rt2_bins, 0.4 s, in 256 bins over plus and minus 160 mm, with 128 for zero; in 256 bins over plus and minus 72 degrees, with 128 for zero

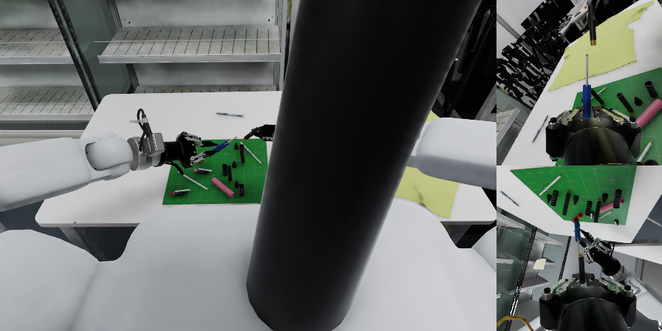R 492 15 194, 38 91 -19, -92 33 -22, 10. L 556 117 88, 52 -73 -44, -79 -21 -58, 14. Camera -102 29 688, 70 1 -71, -2 -100 -3

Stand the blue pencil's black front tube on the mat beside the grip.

0 127 136 70 93 156 115 255 128 128 128 128 128 128 255
